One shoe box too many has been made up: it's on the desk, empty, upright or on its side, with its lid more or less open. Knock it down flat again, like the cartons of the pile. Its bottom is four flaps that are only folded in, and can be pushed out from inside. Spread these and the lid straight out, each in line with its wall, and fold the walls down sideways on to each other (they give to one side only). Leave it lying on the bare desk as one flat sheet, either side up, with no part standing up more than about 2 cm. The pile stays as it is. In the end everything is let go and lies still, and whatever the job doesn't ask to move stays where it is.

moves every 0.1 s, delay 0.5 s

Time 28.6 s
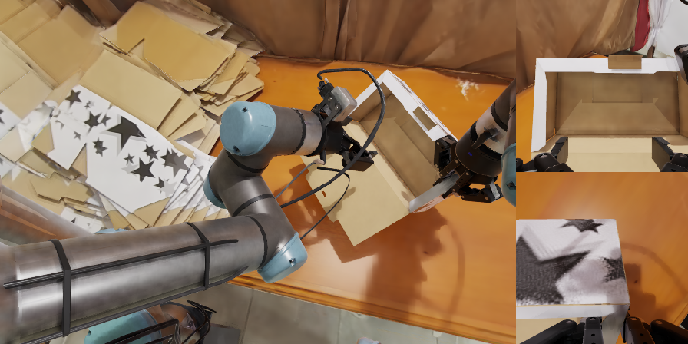C561 R579643313497600498538500408021 L545635341570564532540502409088

L501496501
L501497500
L500498500
hold
hold
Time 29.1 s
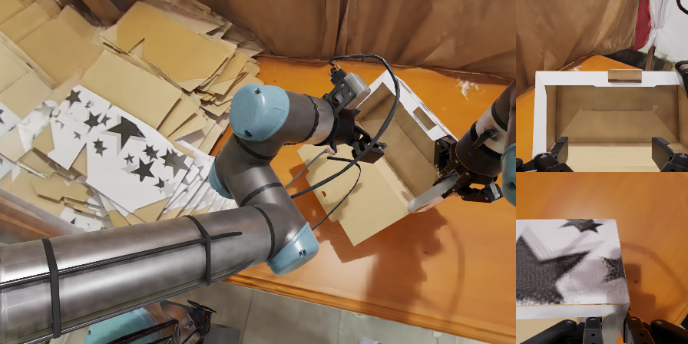C561 R579643313497600498538500408021 L548631342568566532540503409088

hold
hold
hold
L504504502
L509508504
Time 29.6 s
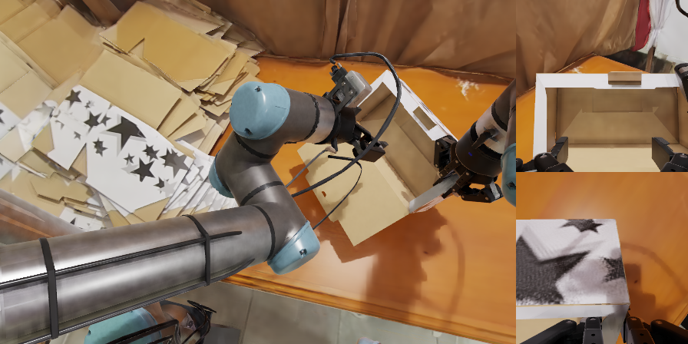C561 R579643313497600498538500408021 L548630342568566532540503409088

L513511506
L516514508
L517515509
L518515509
L518516509
L518516509
L519515509500500499500
L519515509
L519515509500500498500
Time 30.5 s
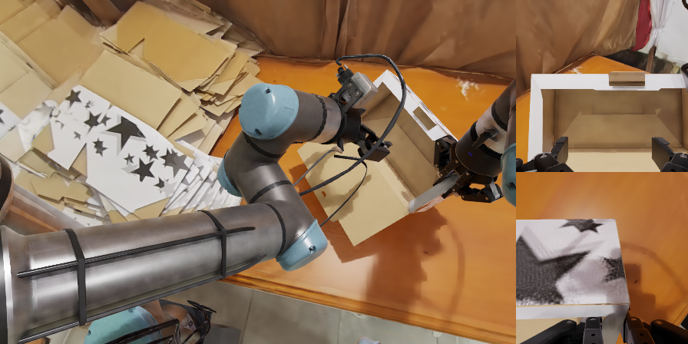C561 R579643313497600498538500408021 L551633344568566532540503409088

L520515509
L520514509501500498500
L519514509
L519514509501500498500
L519513509501500497500
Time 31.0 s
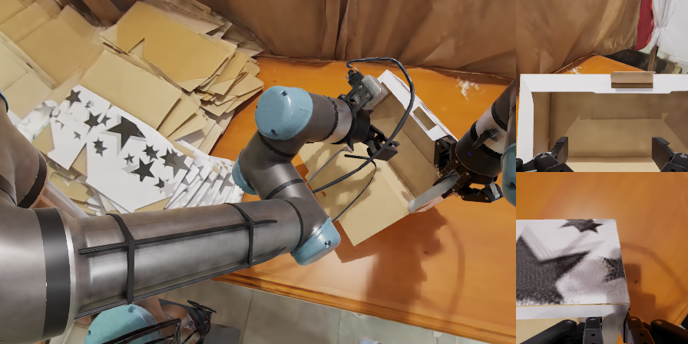C561 R579643313497600498538500408021 L557637347569565532540503409088

L519513509501500497500
L520513509501500496500
L520513510501500496500
L520513510501500496500
L520513510502500496500
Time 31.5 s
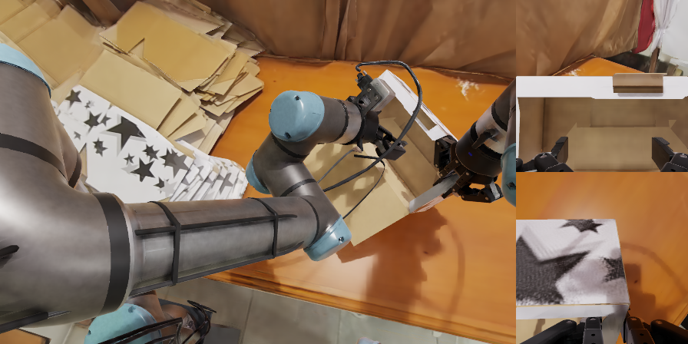C561 R579643313497600498538500408021 L562641349570564533540503409088

L520513510502500497500
L520513510502500497500
L520513510502500497500
L520513510501500497500
L520513510501500496500
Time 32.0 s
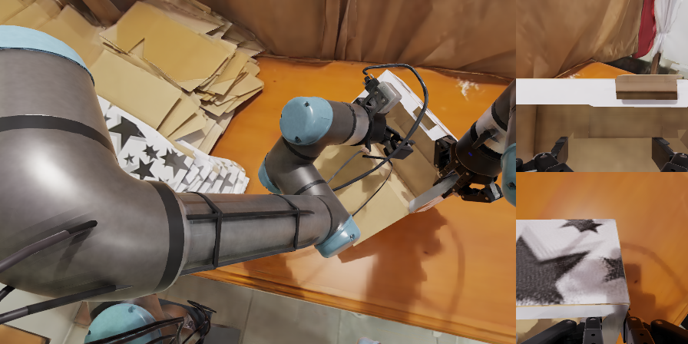C561 R579643313497600498538500408021 L568645352572560533540502408088

L520513510501500496500
L520513510501500496500
L518512510501500497500
L517512511501500497500
L517512512501500497500
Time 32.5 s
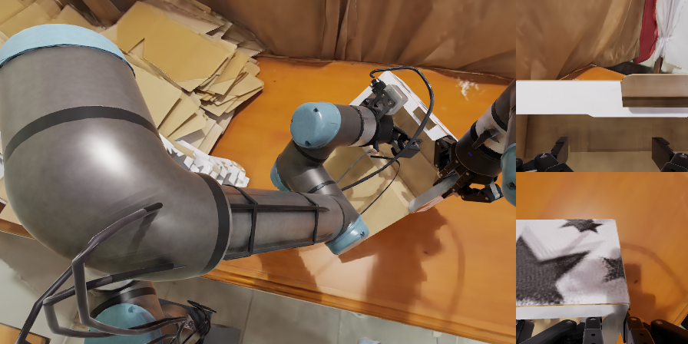C561 R579643313497600498538500408021 L574648355575557535540503409088

L517512513502500497500
L517512514502500497500
L517512514502500496500
L514511512501500497500
L513510514
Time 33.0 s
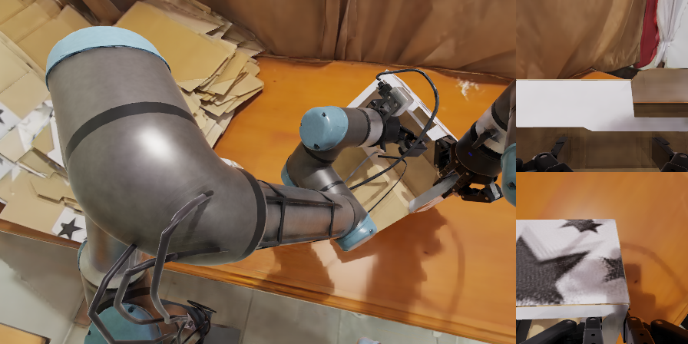C561 R579643313497600498538500408021 L580652358577554535540502408088

L512508515
L512508518
L513507519
L510507516
L508506513
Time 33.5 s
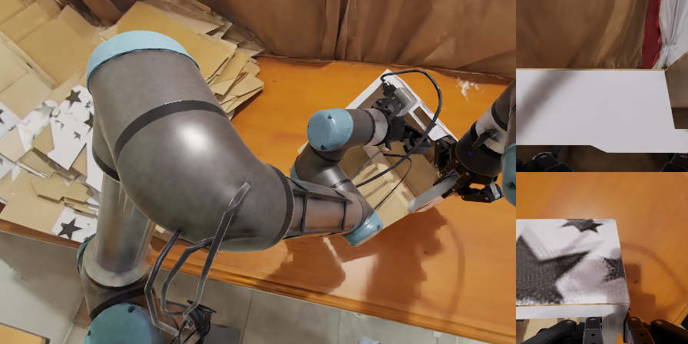C561 R579643313497600498538500408021 L585655362579550536540503409088

L507505511
L504504507
L503503505
L498500499
L494498493
